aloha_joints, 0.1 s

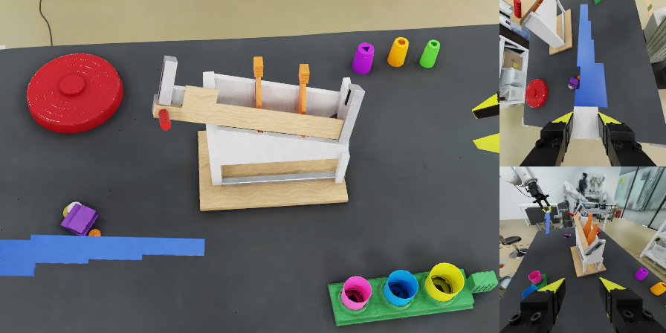R joints -32 -22 42 111 -15 50 -62, 595 -274 226, 19 77 -61, 97 -24 0, 46. L joints -19 5 30 119 47 44 87, 477 417 209, 34 -14 -93, -93 7 -35, 36. Camera 182 68 842, 52 -3 -85, -7 -100 0
[-0.332, 0.092, 0.521, 2.085, 0.813, 0.766, 1.520, 0.42, -0.553, -0.380, 0.731, 1.944, -0.254, 0.869, -1.082, 0.54]

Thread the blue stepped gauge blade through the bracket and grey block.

[-0.365, 0.176, 0.460, 2.047, 0.954, 0.815, 1.473, 0.28, -0.553, -0.380, 0.731, 1.944, -0.254, 0.869, -1.082, 0.54]
